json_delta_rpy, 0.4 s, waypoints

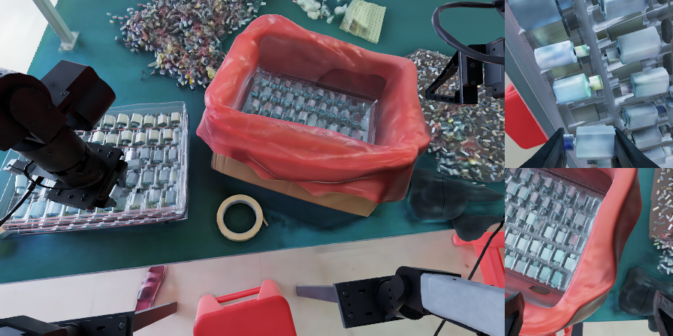R 280 -358 309, 47 -1 -88, -1 -100 1, 98. L 239 214 127, -3 1 -100, 95 -32 -3, 36. Camera 63 0 547, 44 -10 -89, -12 -99 6

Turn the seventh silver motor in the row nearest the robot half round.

{"right": {"position": {"x": 0.0, "y": 0.0, "z": 0.1}}, "left": {"position": {"x": 4.9, "y": 1.6, "z": 6.3}, "rotation": {"roll": -1.7, "pitch": -1.7, "yaw": -56.6}, "grip": 0.30}}
